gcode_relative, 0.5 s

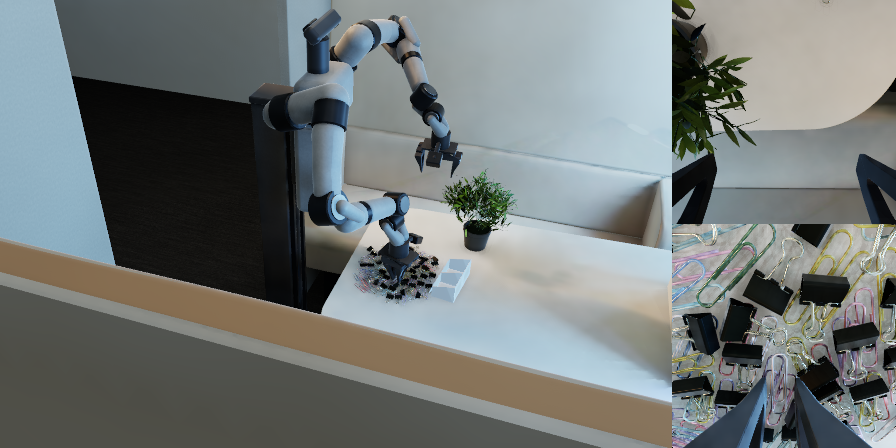R 303 -96 13, 0 -1 -100, 96 -27 0, 17. L 341 192 224, -2 2 -100, -100 -3 2, 89. Base. Camera 642 -1595 1248, -27 78 -56, 94 33 0

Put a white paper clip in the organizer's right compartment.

T1 G91 G1 X0.3 Y-0.3 Z0.9 A-0.2 B-0.2 C-0.1 S6.4
